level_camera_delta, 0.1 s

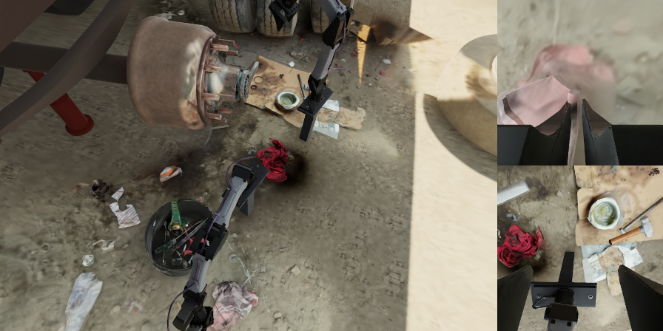R 165 745 1235, -37 89 27, 58 -1 82, 87. L -162 1341 6, 29 77 -57, -93 37 2, 10. Camera 1387, 0 86 51, 100 0 0

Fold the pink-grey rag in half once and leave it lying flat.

R500500500 L501521514505503499498
